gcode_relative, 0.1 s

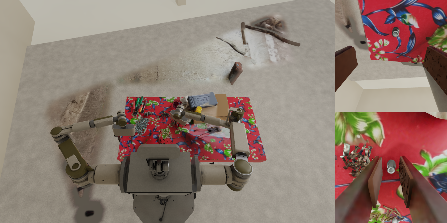R 483 -121 29, 2 1 -100, -56 -83 -2, 20. L 301 289 120, -27 7 -96, 2 -100 -8, 84. Camera -117 -29 1349, 48 0 -88, 1 -100 1

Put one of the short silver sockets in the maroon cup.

T1 G91 G1 X0.0 Y0.0 Z0.0 A-0.1 B-0.1 C0.0 S0.0
